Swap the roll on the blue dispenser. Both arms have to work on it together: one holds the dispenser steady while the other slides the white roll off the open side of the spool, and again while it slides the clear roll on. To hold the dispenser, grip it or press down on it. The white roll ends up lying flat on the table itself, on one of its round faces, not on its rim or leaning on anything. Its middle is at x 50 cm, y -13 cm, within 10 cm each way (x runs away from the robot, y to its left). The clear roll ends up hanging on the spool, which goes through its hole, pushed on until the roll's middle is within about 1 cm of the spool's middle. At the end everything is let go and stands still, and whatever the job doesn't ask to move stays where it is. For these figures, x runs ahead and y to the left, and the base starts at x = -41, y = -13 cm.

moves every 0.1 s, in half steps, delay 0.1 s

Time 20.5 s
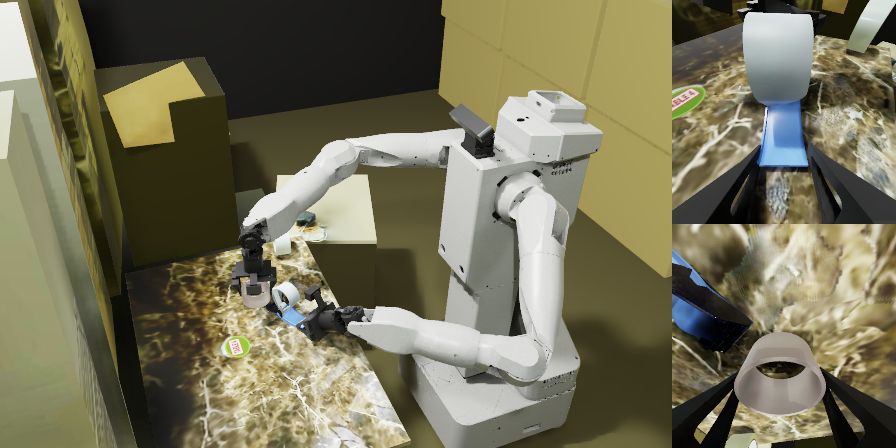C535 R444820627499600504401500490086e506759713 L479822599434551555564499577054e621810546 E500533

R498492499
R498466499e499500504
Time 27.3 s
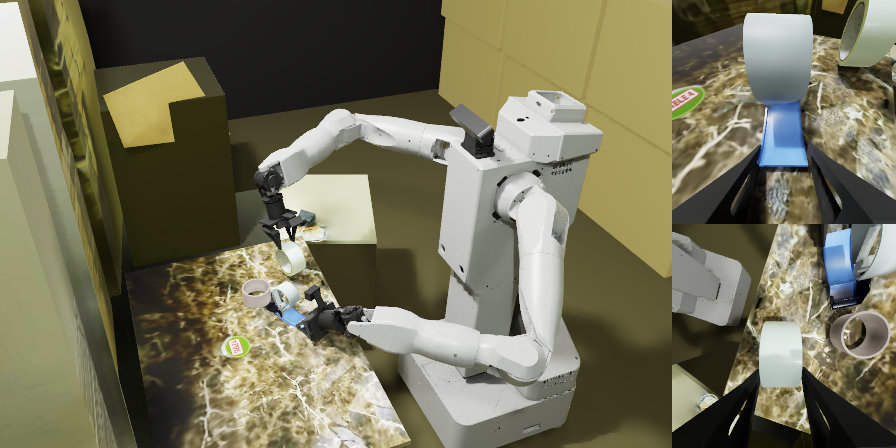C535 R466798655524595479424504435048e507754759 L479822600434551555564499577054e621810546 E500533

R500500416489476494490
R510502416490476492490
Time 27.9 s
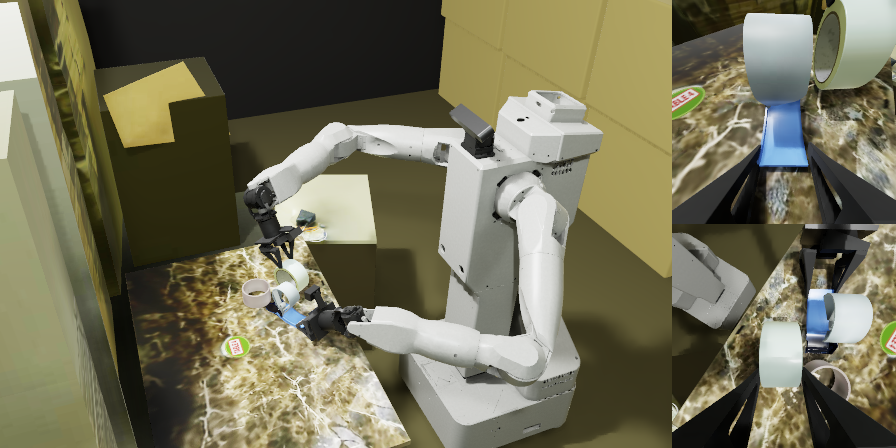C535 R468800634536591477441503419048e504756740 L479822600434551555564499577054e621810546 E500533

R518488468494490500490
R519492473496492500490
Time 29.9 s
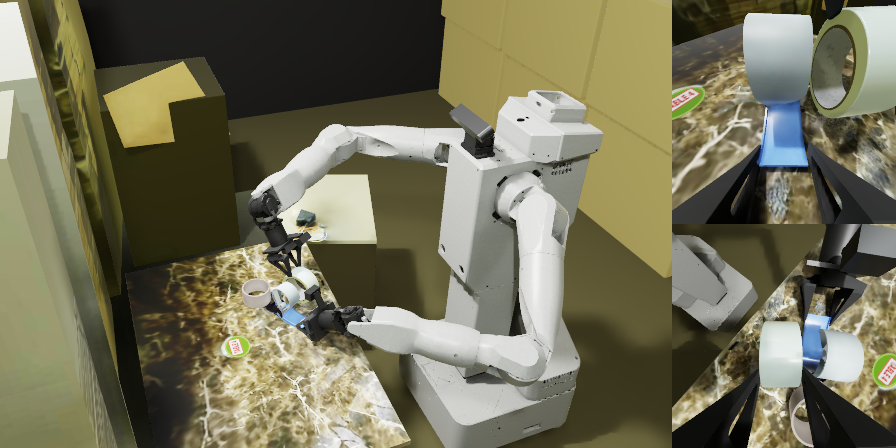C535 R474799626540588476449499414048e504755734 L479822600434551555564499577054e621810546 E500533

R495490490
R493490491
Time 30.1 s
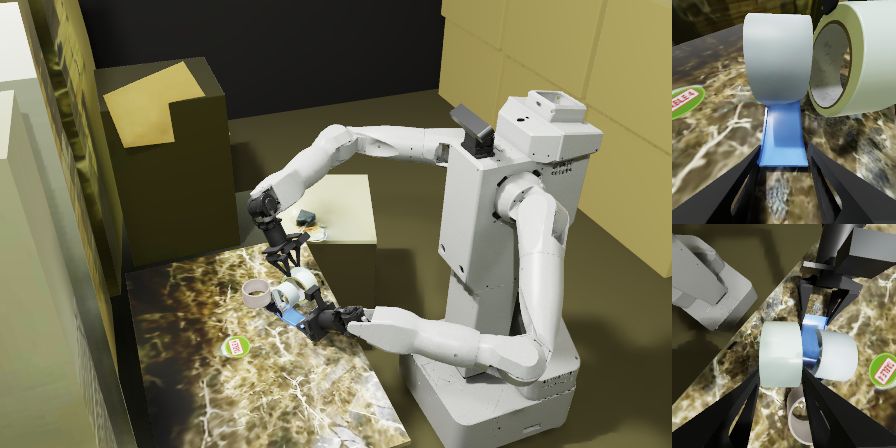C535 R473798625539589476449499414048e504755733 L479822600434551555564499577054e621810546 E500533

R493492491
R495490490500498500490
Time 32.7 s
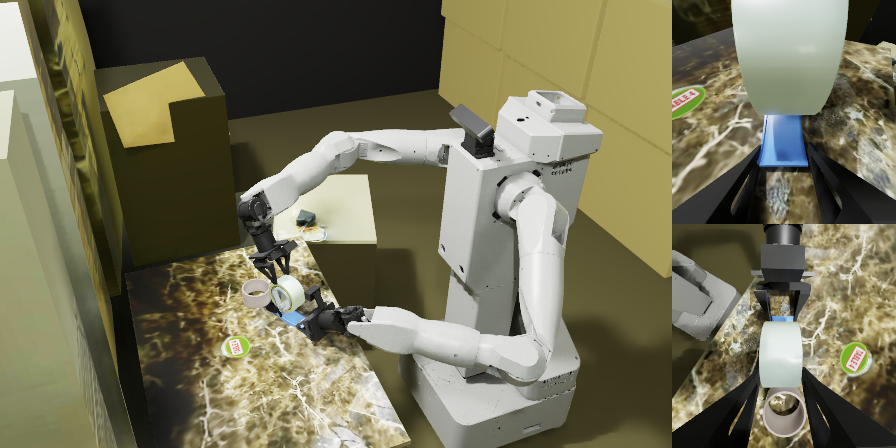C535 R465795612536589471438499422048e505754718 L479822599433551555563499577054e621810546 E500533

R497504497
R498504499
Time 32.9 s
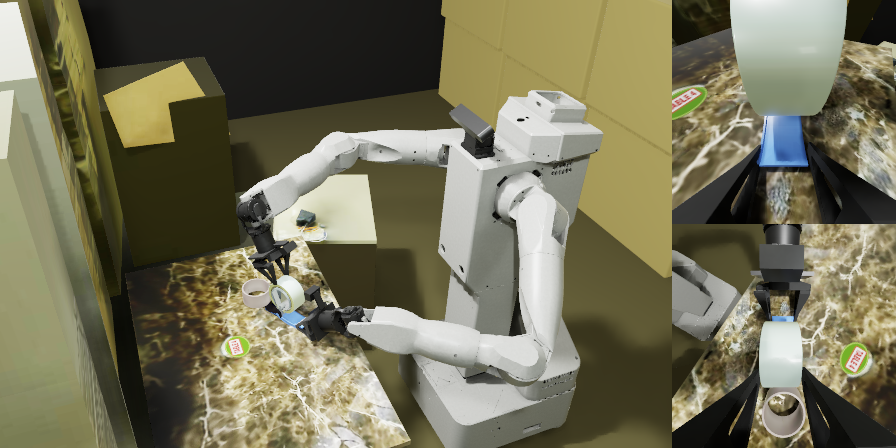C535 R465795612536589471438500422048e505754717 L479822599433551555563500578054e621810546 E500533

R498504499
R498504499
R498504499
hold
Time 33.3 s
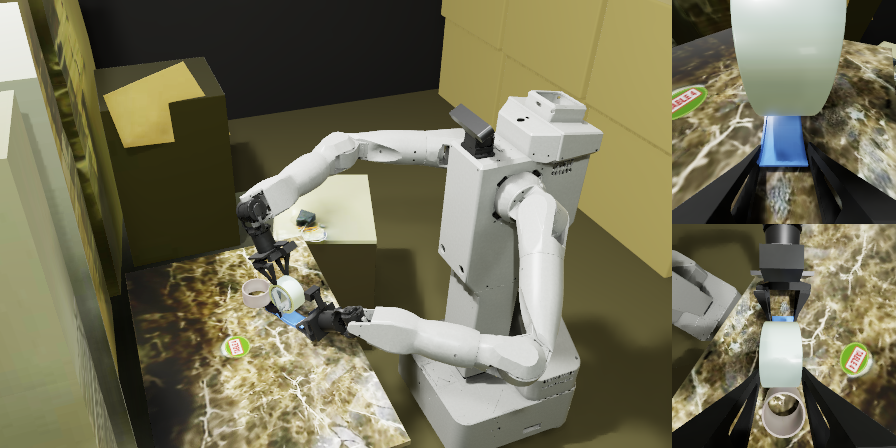C535 R465795612536589471438500422048e505754717 L479822599433551555563499578054e621810546 E500533

hold
hold
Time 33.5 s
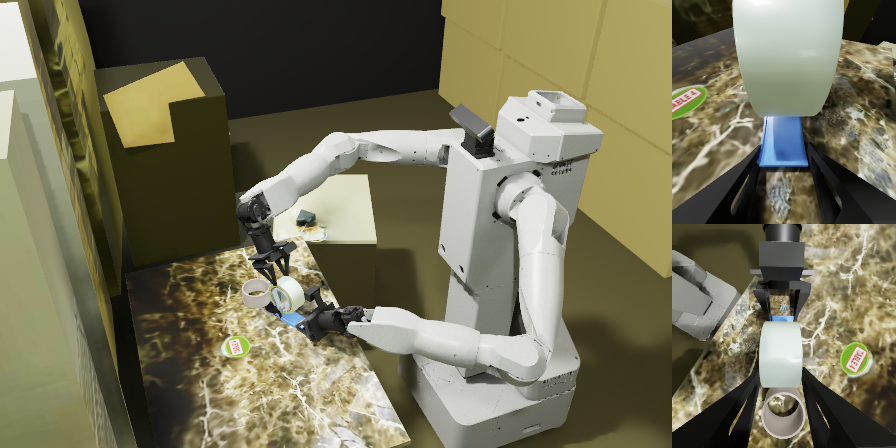C535 R465795612536589471437500422048e505754717 L479822599433551555563499578054e621810546 E500533

hold
hold
R500500500500500500525
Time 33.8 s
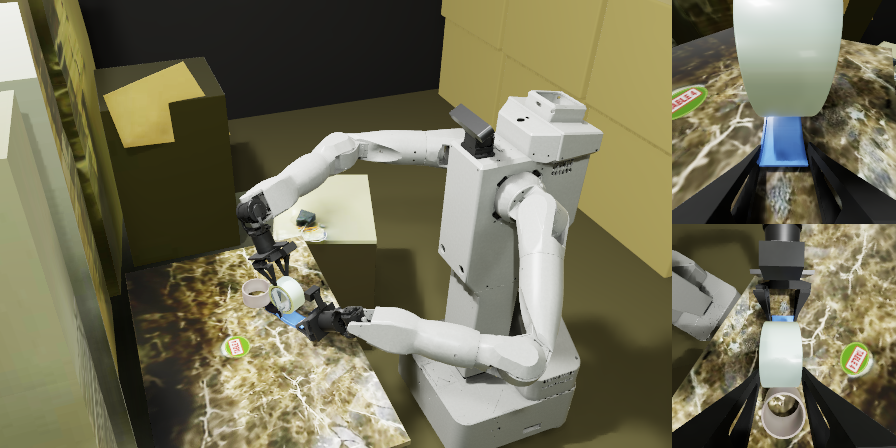C535 R465795612536589471437500422048e505754717 L479822599433551555563499578054e621810546 E500533

R500500500500500500525
R502498501501500498518
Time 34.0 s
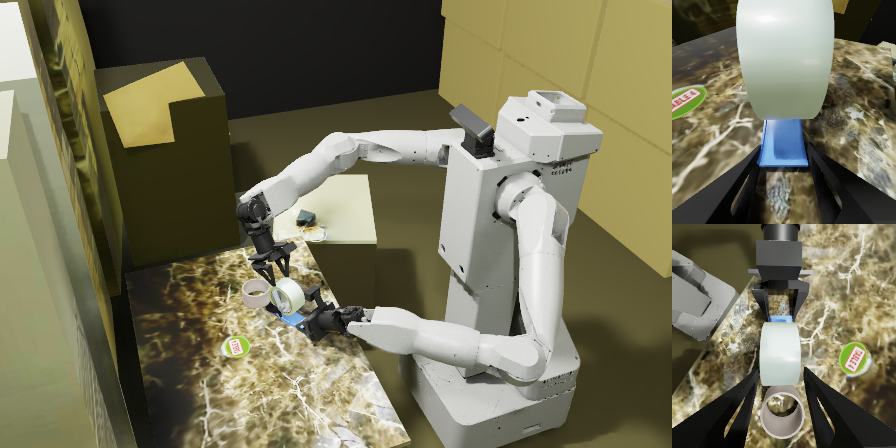C535 R464795611535589470437499422061e505754717 L479822599434551555563499577054e621810546 E500533

hold
R492476510 L501500498500500500522
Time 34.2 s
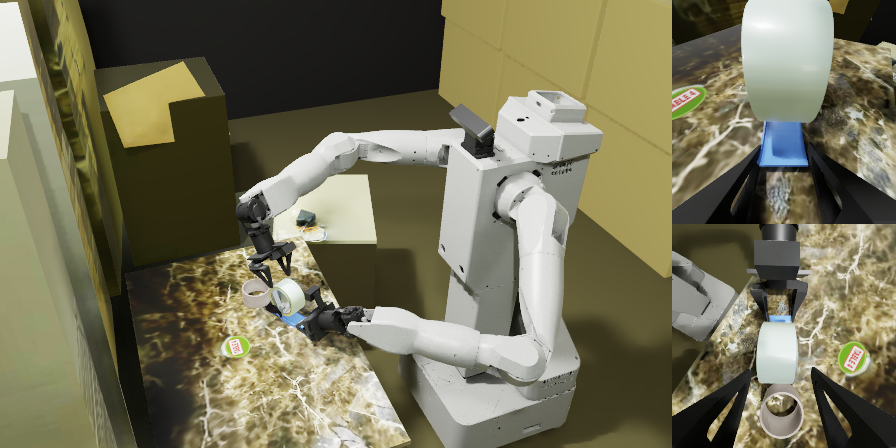C535 R464795611535589470437499422071e505754717 L479822599434551555563499577054e621810546 E500533

R483454517 L500498500500500500522
R473434522 L513488488500500500516
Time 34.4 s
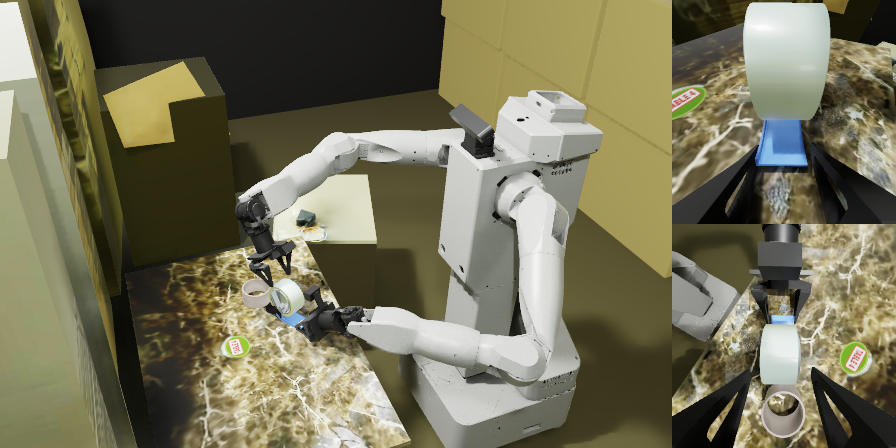C535 R464794612536588471437500422071e505753717 L479822599434551555563499577067e621810546 E500533

R469422520 L526476476
R471428519 L533474470
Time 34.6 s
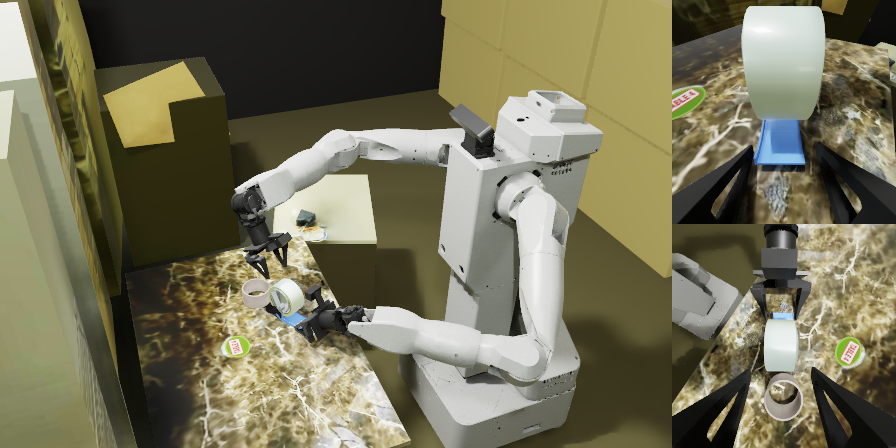C535 R461788614536588471437500422071e506751716 L481821599434550556564499577075e622809545 E500533

R483458511 L521484472
R497484503 L522490481
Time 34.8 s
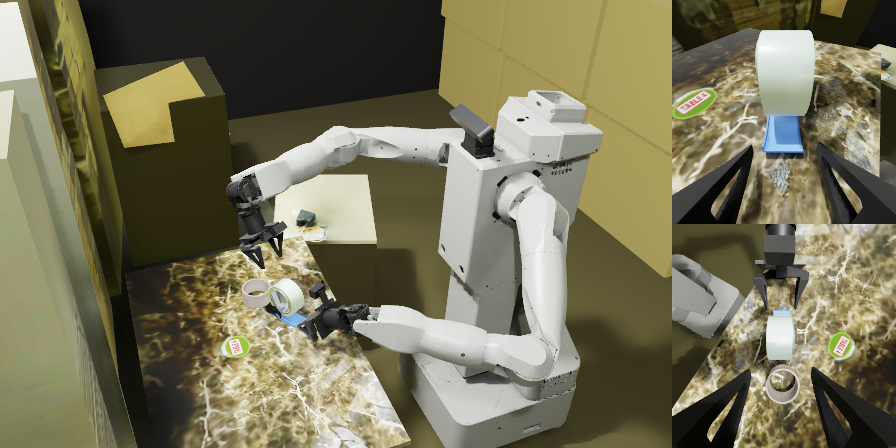C535 R458781616536588470437499423071e506748716 L483817595433550555563500577075e624807543 E500533

L528492483
R502504501 L530488484
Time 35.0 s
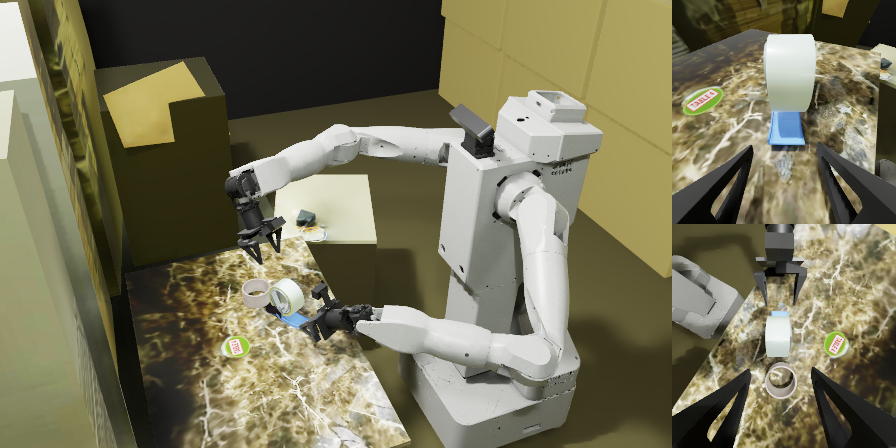C535 R458779616535588469436498423071e506747716 L485816594433550555564500577075e626806542 E500533

L522488476
L517490479
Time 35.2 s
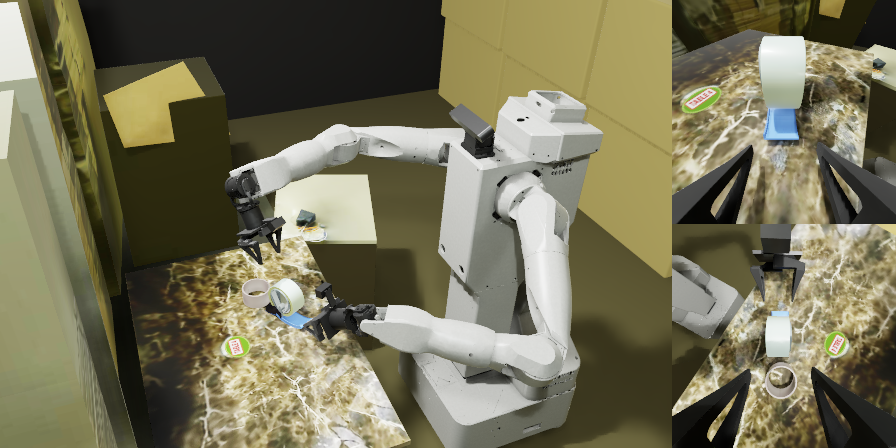C535 R458779616535588469437498423071e506747716 L487814593433550555564500577075e629805541 E500533

L517496489
L516498491
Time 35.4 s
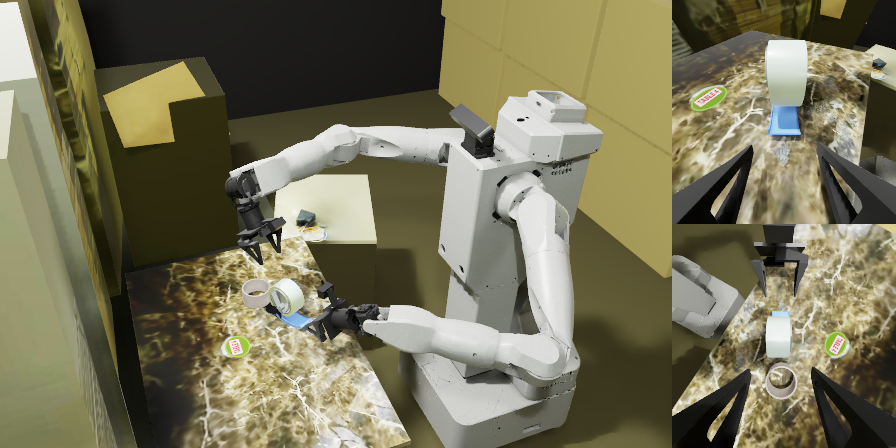C535 R458779616535588469437498423071e506747716 L488813591433550555564500577075e630803540 E500533

L514498490
L512496490
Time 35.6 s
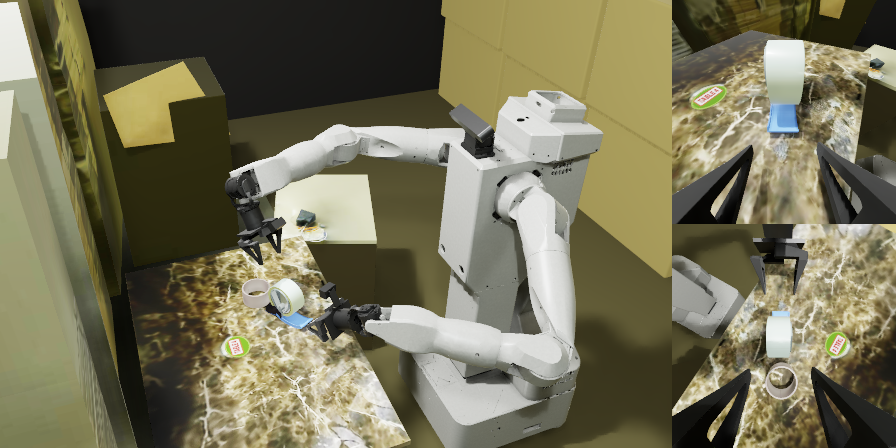C535 R458779616535588469437498423071e506747716 L490813590433550555564500577075e631803539 E500533

L512496490
Re501490503 L509498493
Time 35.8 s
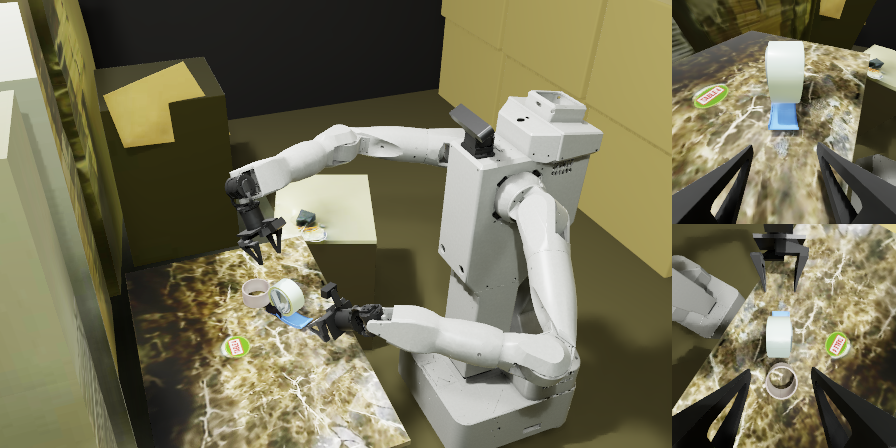C535 R458779616535588469437499423071e506747716 L491812589433550555564500577075e632802539 E500533

Re501490503 L506502496e507488494
L503504499e504490495
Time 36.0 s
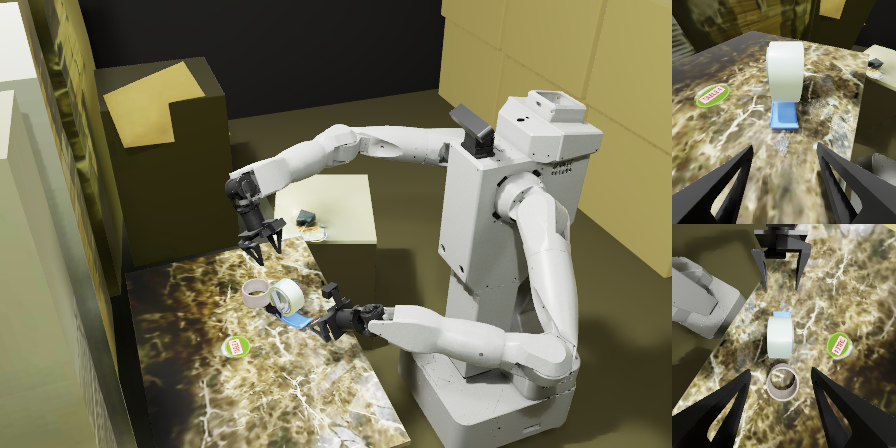C535 R458781617537588470437500422071e506747716 L491811589433550555564499577075e633801538 E500533

R499492497 L503504499
L498496499
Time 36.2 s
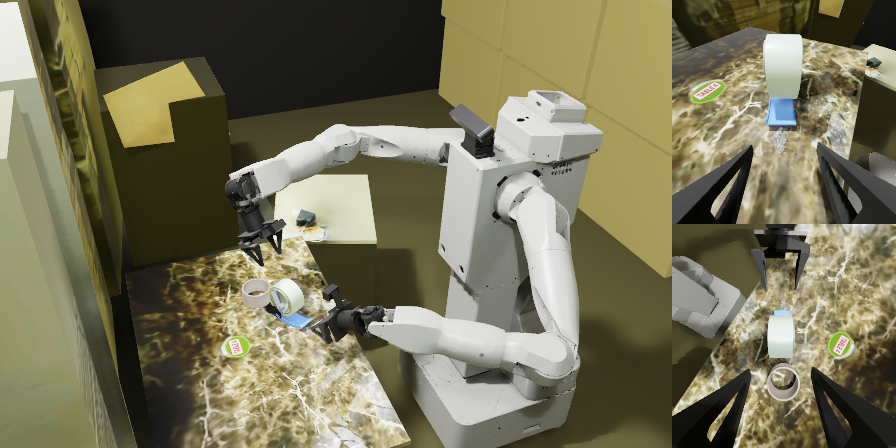C535 R458780617536588470437500422071e506747716 L492813589434551556564498577075e634801538 E500533

L499494497
hold
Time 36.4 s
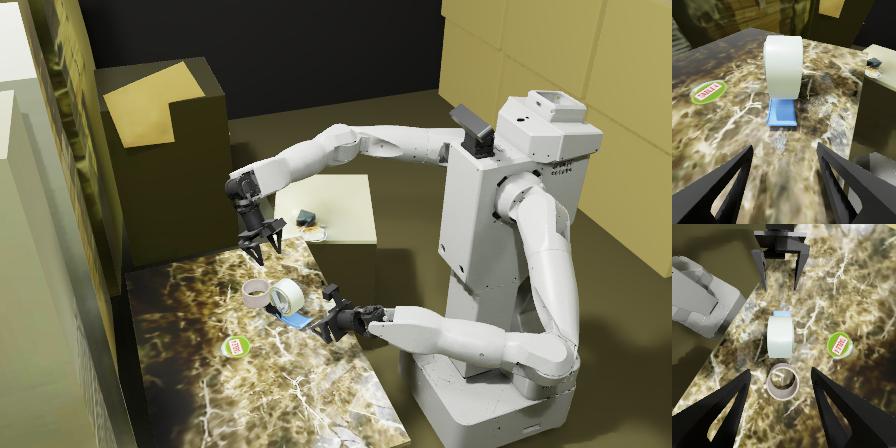C535 R458780616536588470437500422071e506746716 L492813589434551556564498577075e633801538 E500533

hold
hold
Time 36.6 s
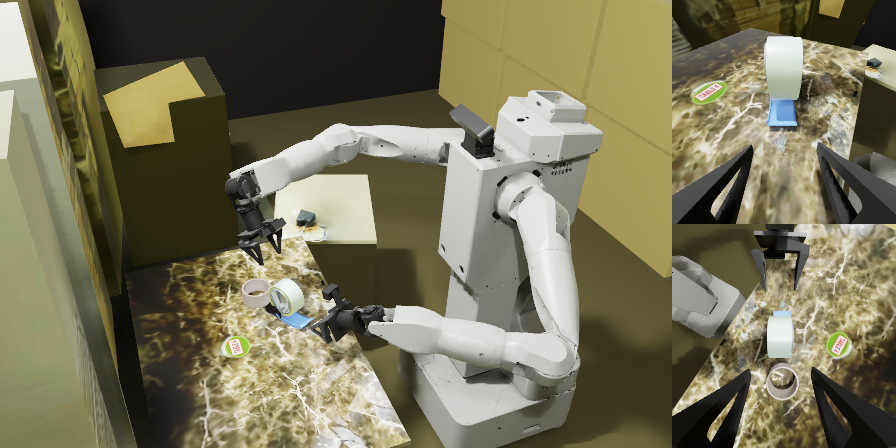C535 R458780616536588470437499422071e506746716 L492813589434551556564499577075e633801538 E500533

hold
hold
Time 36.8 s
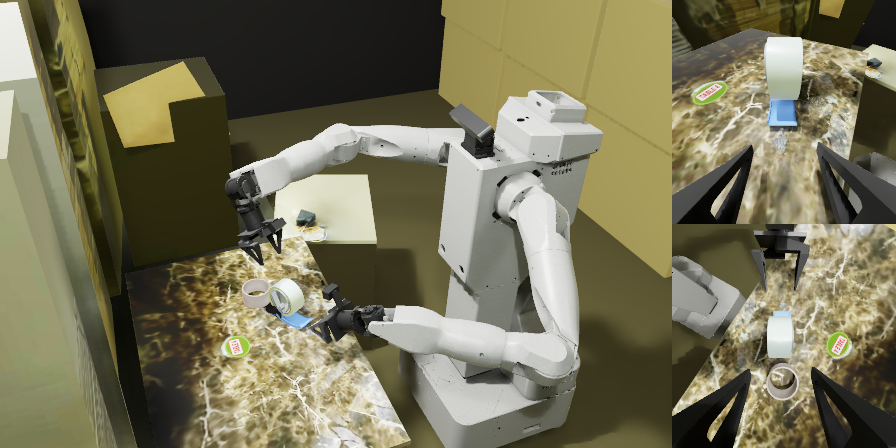C535 R458780616536588470437499422071e506746716 L492812589434551555564499577075e633801538 E500533

hold
hold
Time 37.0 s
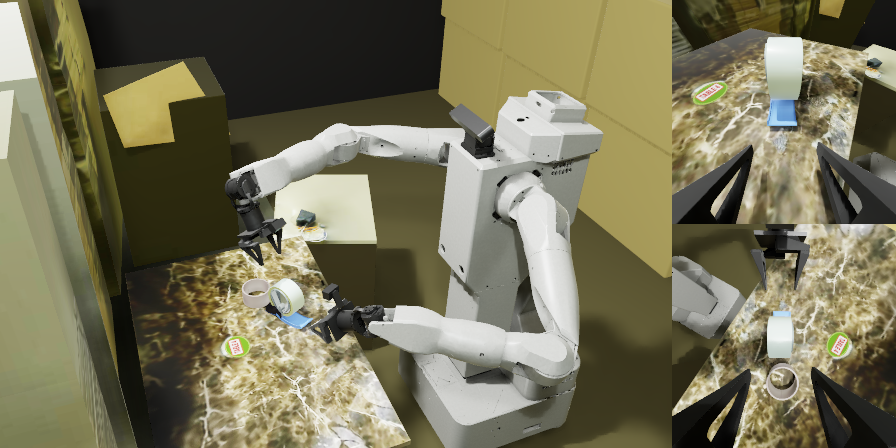C535 R458780616536588470437499422071e506746716 L492812589434551555564499577075e634801538 E500533

hold
hold
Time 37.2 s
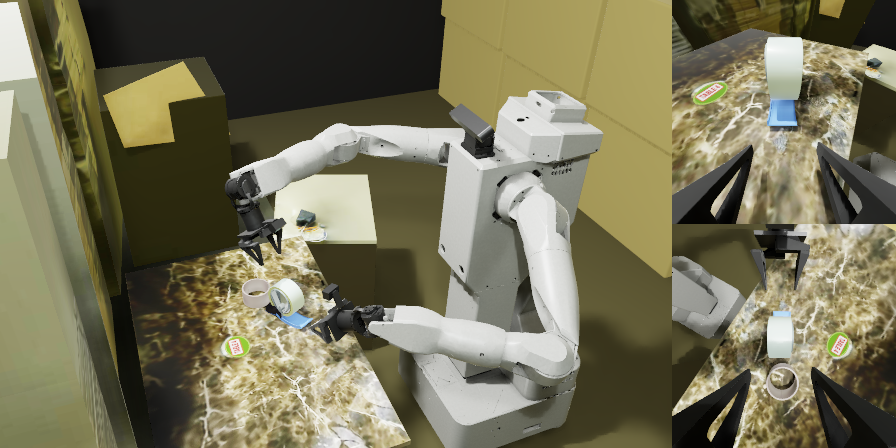C535 R458780616536588470437499422071e506746716 L492812589434551555564499577075e634801538 E500533

hold
hold
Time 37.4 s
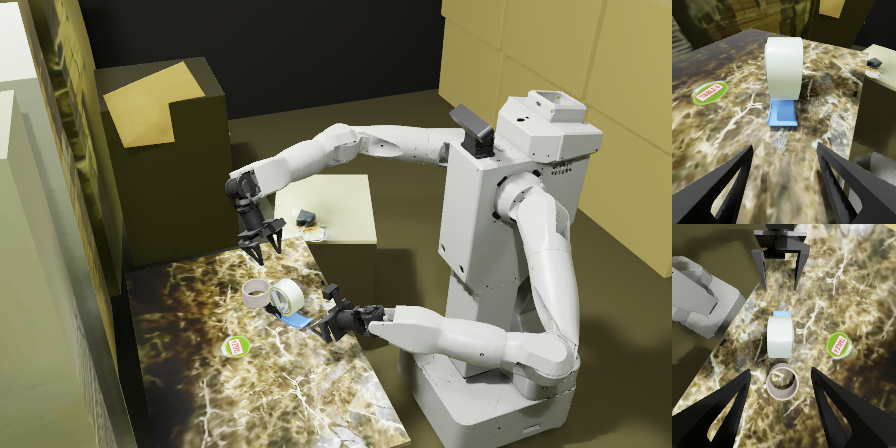C535 R458780616536588470437499422071e506746716 L492812589434551555564499577075e634801538 E500533

hold
hold
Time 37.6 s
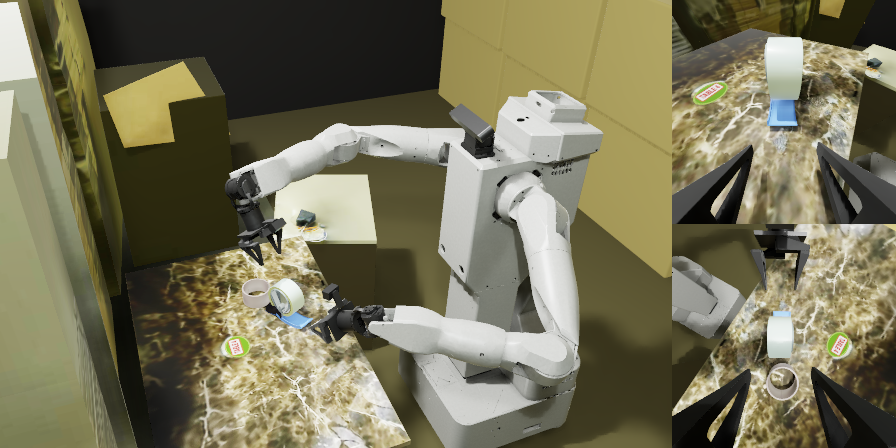C535 R458780616536588470437499422071e506746716 L492812589434551555564499577075e634801538 E500533

done
